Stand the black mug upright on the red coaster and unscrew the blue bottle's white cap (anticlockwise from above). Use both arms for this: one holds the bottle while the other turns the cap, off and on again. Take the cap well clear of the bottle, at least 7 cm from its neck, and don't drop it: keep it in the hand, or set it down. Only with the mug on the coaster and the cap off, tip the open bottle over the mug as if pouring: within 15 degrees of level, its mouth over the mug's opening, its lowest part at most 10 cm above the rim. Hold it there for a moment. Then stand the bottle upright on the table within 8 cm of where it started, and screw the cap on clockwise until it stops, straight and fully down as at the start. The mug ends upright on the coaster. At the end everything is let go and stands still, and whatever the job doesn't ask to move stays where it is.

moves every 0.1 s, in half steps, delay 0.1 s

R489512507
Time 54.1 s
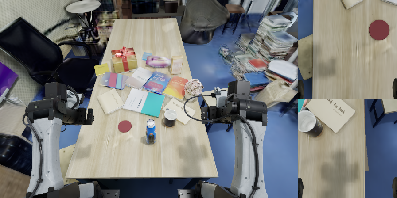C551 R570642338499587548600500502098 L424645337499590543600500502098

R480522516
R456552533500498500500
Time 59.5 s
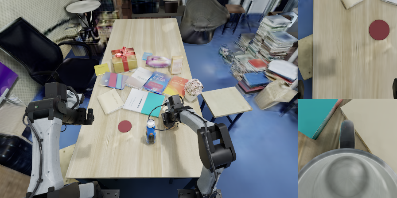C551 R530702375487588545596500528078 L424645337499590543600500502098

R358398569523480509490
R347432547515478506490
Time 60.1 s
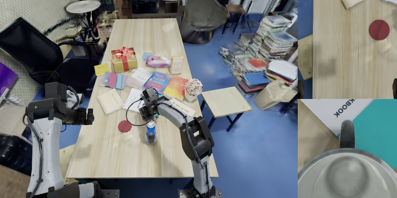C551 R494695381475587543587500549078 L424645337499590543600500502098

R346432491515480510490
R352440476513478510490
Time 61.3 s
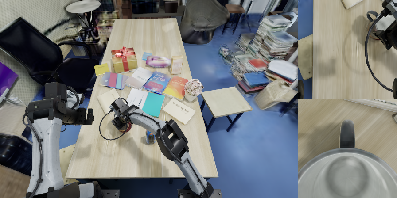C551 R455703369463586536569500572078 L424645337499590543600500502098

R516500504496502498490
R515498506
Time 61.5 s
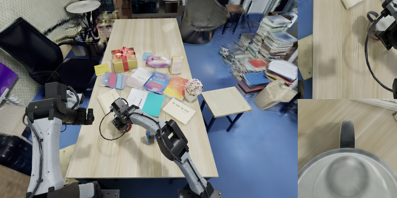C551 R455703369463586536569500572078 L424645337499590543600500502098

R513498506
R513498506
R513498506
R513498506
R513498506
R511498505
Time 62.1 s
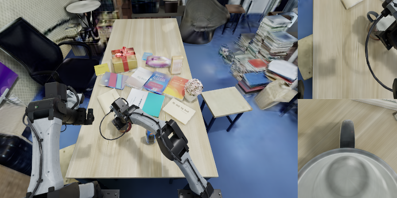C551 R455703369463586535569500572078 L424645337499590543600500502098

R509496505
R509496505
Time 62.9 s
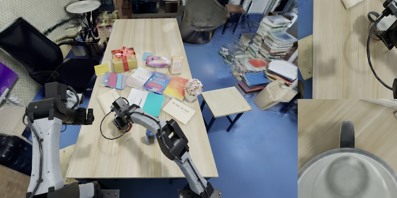C551 R456703369463587533569501573078 L424645337499590543600500502098

R503496506
R498496502502504498520 L515510496502500500500
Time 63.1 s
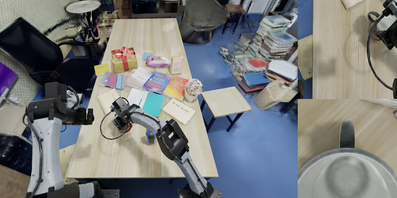C551 R456703369463587533569501573078 L424645337499590543600500502098

R492496497502504500520 L531518492504502499500
R492496497504502500518 L569538480512502499500
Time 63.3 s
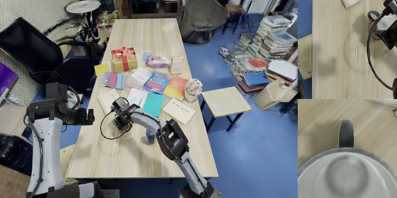C551 R457703369464587533569501573080 L424646337499590543600500502098

R480494496503498504500 L596550472522502499500
R482476480501496506500 L614562460527498495500
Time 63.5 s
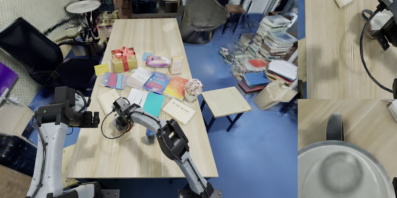C551 R459704369467588534571499570097 L432652337502589546600500497098

R488460468501494506500 L614568460529494494500
R515418462501496504500 L609574463531490494500
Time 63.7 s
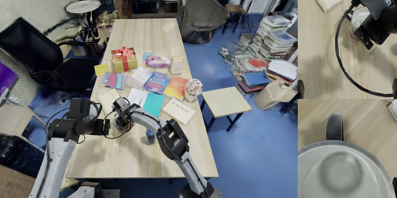C551 R459704369467588534571499570097 L444657333506584553600499491098

R538374456503496506500 L603576468535486494500
R562348488504514513500 L594574473541484493500
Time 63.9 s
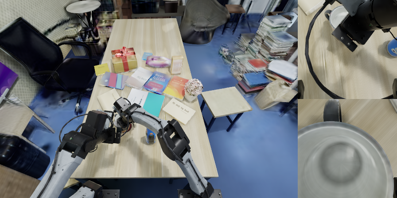C551 R463702366471590531572499570097 L457664330510579560599498485098

R578348520504532519500 L587572479545482494500
R591380533496548516500 L581570484551482494500
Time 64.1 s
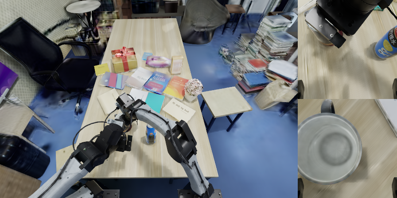C551 R470690365472590533575499566097 L468672327514572568598498482098

R588400537492556515500 L578568488555484495500
R581400514490562517500 L569564494555484497500
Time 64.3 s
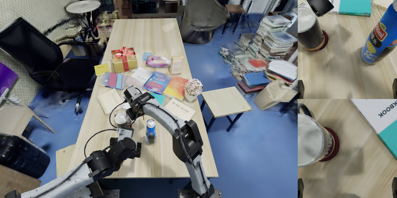C551 R482684369478592533584501554097 L479678325519561577598496479098

R575390495494566519500 L559566497550486500500
R560384459496568520500 L548564504538486505500
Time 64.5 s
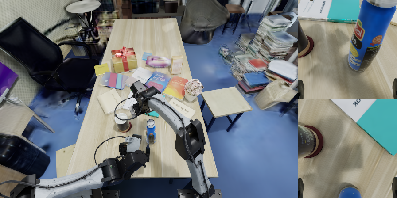C551 R492680370485594530593502538097 L488685324521550584597495478098

R545380433498572520500 L543564507523486509500
R524388406498572520500 L527550511513488510500
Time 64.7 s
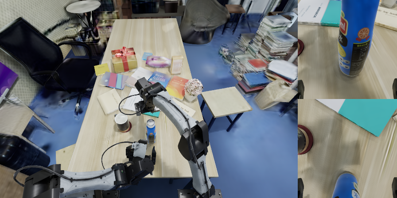C551 R500674366492596528598503520097 L494691324520542589598497479098

R509404392500574520500 L514532514507492505500
R488434400500568520500 L506502513506494497500
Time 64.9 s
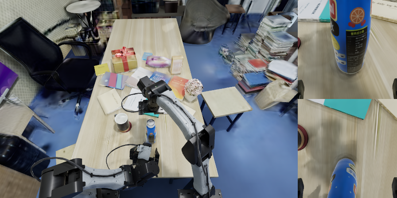C551 R505667358497597526600503500097 L497697325517541590598501481098

R481464413498564518500 L501496508506494499500
R483496443494552513500 L499492506504496499500
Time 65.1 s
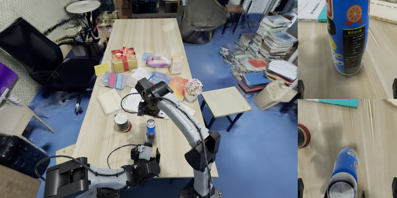C551 R505661350498597526598506483097 L497698325517540590598500482098

R482514466495538511500 L500492504504496500500
R482510480497522510500 L500492504
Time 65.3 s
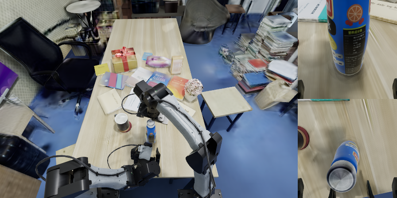C551 R505661347501597524595507469097 L497698325516540590598500482098

R480502483501510508500 L500492504
R477494487503502508500 L500492504
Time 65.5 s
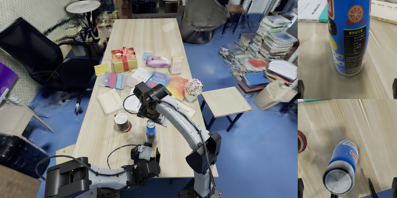C551 R506663346502597522593507463097 L497698325516540590598501482098

R477494487503498506500 L501494504
R477494487503494506500 L504494502
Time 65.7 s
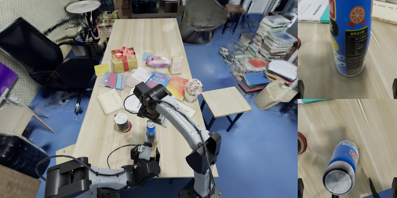C551 R506663346502597522591507460097 L497698326515539591599501483098

R477494487503494506500 L504494502
R481492490503494506500 L506494501
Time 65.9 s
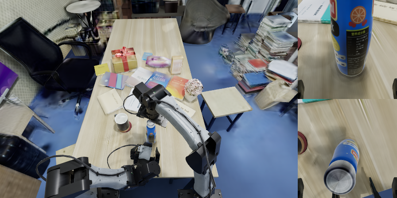C551 R505663346502597523592508461097 L497698326515539591599502483098

R489492493501496506500 L506494501
R493492495 L504496500
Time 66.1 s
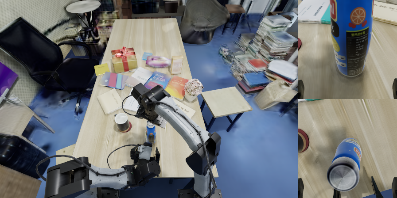C551 R504663345501597524592509462097 L497697326515539591599501484098

R495498495
R494500497
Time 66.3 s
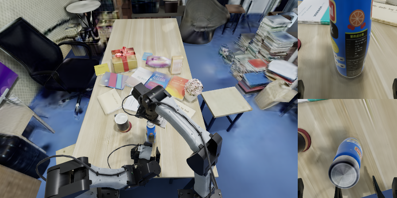C551 R503662345500597524592510462097 L497697326515538591599501484098

R496502498
hold
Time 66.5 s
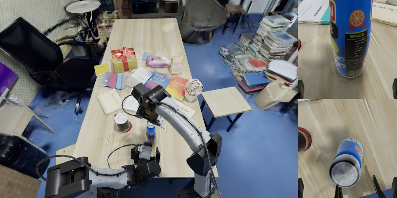C551 R503662345499597524592510462097 L497697326515538591599501484098

hold
hold
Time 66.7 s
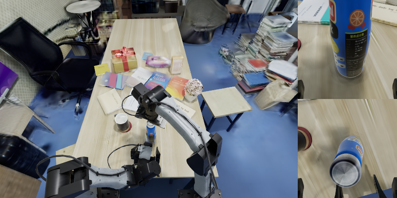C551 R503662345499597524592511462097 L497697326515538591599501484098

hold
R500504502500500498476 L503504508502500498500
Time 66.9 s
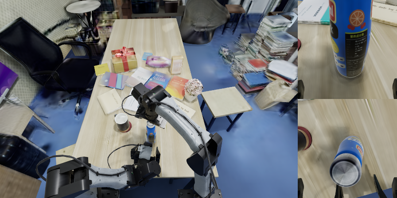C551 R503662345499597523592511462097 L497697326515538591599501484098

R500508502498500498476 L504508517
R498520504495500495488 L504522535508500503500
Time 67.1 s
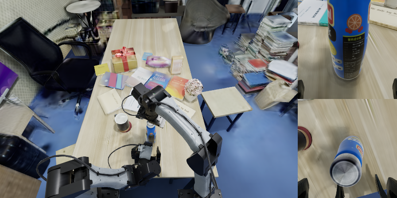C551 R503662345498597523592511462086 L498696326516537591599499484098

R497532506491500493500 L502534551511500505500
R497544508487500488500 L497548560512502514500
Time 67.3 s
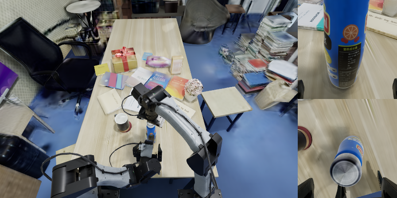C551 R503662344498597523592511462074 L501695330517531594599492485098

R495558509484500486500 L492560562511504522500
R495562507482500486500 L491558557507506525500
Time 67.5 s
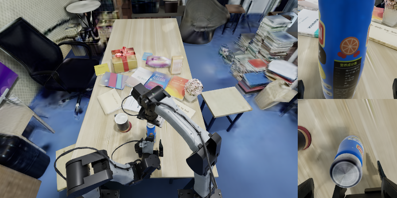C551 R502664345500598522592509462074 L502696337516524596598489486098

R497554508485500488500 L494552552501508526500
R499540506489500491500 L501532538498508520500
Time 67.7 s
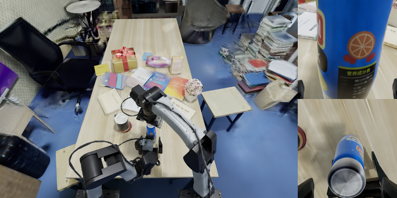C551 R502668345502598519592505462074 L501701342514523596599494487098

R501534504491500491500 L511516528497508512500
R503532504491500491500 L510510513497508506500
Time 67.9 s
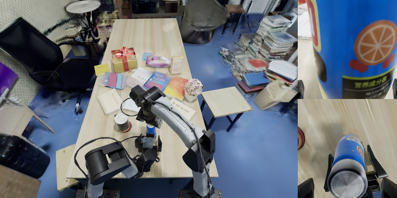C551 R502668345502598518592505462074 L501703345513523596599498487098

R504532502491500493500 L505510507498508504500
R504530502493500493500 L500514502498506504500
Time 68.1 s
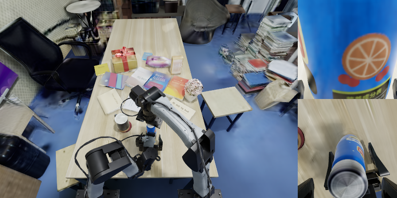C551 R502669345503598518592504462074 L502702346514523596599499485098

R504530502493500493500 L500512502498504504500
R501524506495500493500 L498514502495504505500
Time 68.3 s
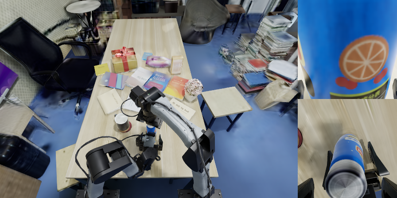C551 R502669345503599517592503462074 L502702346515523596599499485098

R501522506495500495500 L498512502496504503500
R499516506 L498512500496504503500
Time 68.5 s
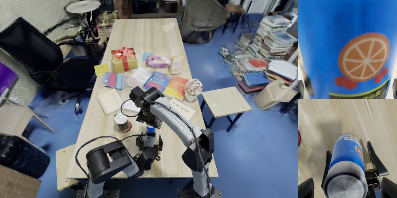C551 R502671345505599515593502462074 L502703346515523596599499484098

R500504502 L498510498
L498508498
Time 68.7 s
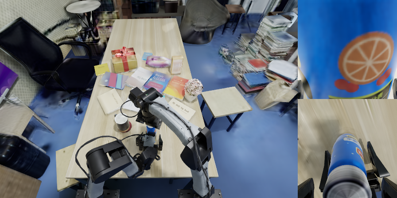C551 R502673345506599514593500462074 L502703346516524596599499483098

L496506498
L496504498
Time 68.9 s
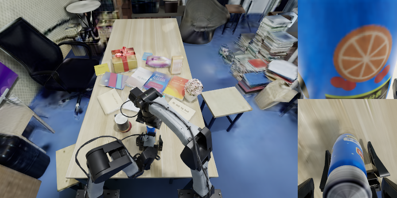C551 R502673345506599514593500462074 L502703346517525595598500483098

L494502499
L496502500
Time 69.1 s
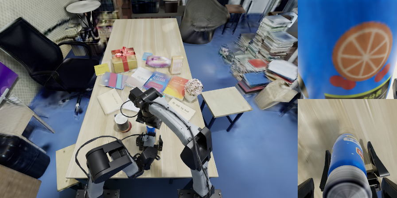C551 R502673345506599514593500462074 L502704346517525595598500483098

L496502498
L496502498
L496502498
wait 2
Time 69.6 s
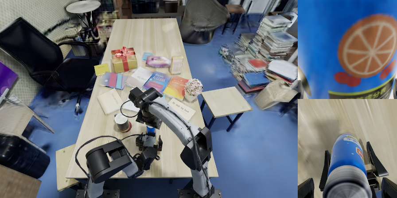C551 R502673345506599514593500462074 L502704346517525595598500483098

hold
hold
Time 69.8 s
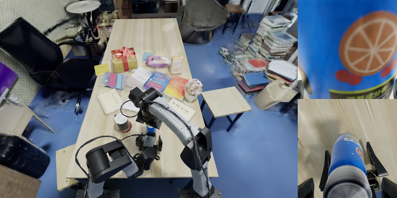C551 R502673345506599514593500462074 L502704346517525595598500483098

hold
hold
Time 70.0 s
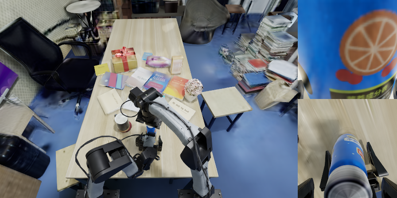C551 R502672345505599514593500462074 L502704346517525595598500483098

hold
R500500500500500500460 L500498500502498500460
R502500500500500500460 L500498500502498500460
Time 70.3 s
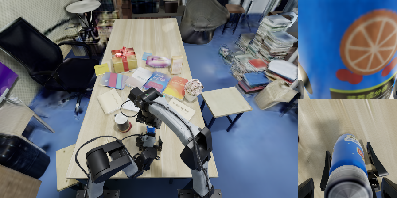C551 R501672345505599514593501462064 L502704346517525595598500483088

R502500500500500500460 L500498500502498500460
R502500500500500498460 L500498500502498500460
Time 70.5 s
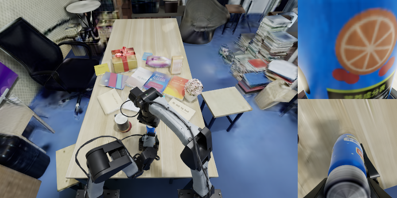C551 R501672345505599514593500463042 L502704346517525595598500483062

R502500500500500498460 L500498500502498500460
R500500502500500500460 L500498500502498500460
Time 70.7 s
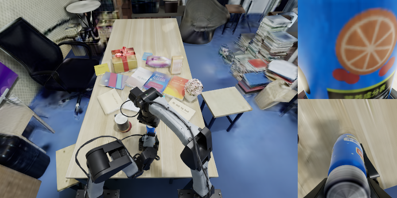C551 R501672345505599514593500463042 L502704346517525595599501483062

R500500502502474500490
R500500502502448498490
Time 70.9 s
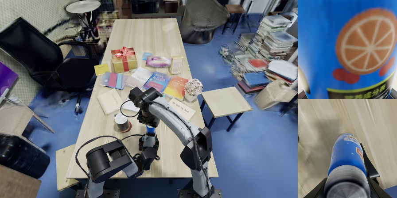C551 R501672345505599514593501463041 L502704346516525595599501483062

R502500500500408498490
R506500497500378496490
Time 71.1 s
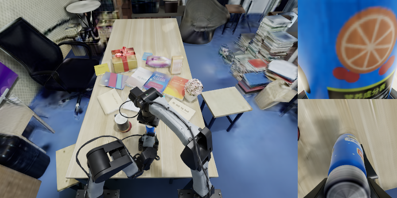C551 R501672345503599515597501475041 L501704346515525596599501485062

R506500497502356496490 L506498501
R506500497502344496490 L506498501
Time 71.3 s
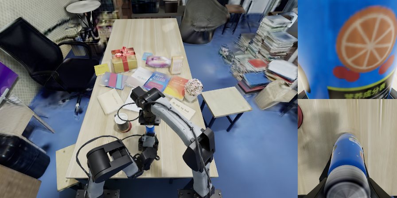C551 R501672346498599515600501504041 L501704346514525596599501485062

R505500495502344496490 L506498501
R505498495504344497490 L506498501
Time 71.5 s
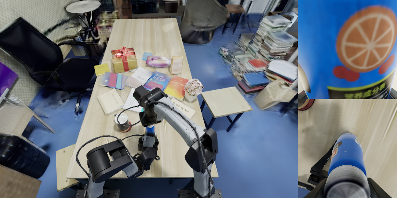C551 R501672346493599513592501540041 L501704346514525596599501485062

R505494495506362499490 L506498501
R505490495504380500490 L504498500
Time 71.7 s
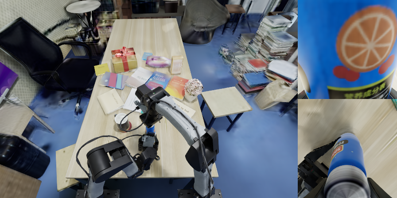C551 R501672346489599510571501570041 L501704347514525596599501485062

R502480496504408500490 L504498500
R498472498504430502490
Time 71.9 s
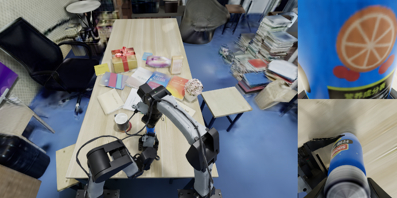C551 R501671346487599507549500587041 L501704347515524596599502484062

R498476500502456500490
R496470500502476502490
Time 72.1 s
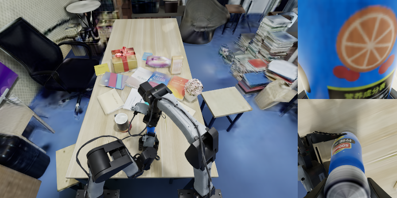C551 R502670346487599505533500594041 L501704347515525596599502484062

R496472500503488504490
R496478500503496506490
